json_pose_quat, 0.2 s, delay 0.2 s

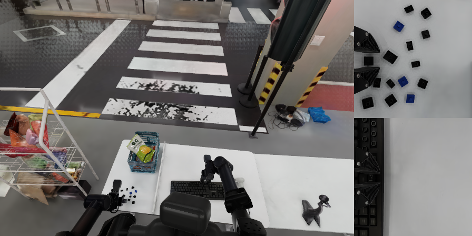R 484 -168 40, 4 1 -100, 5 -100 -1, 14. L 315 426 23, 35 0 -94, 1 -100 0, 24. Camera -101 31 1332, 69 3 -72, 6 -100 2
{"right": {"position": [0.484, -0.168, 0.040], "rotation": [0.003, -1.000, -0.023, -0.018], "gripper": 0.014}, "left": {"position": [0.315, 0.426, 0.023], "rotation": [0.000, -0.984, -0.004, -0.176], "gripper": 0.024}}

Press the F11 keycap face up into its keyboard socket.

{"right": {"position": [0.483, -0.168, 0.038], "rotation": [0.001, -1.000, -0.025, -0.018], "gripper": 0.000}, "left": {"position": [0.315, 0.425, 0.020]}}
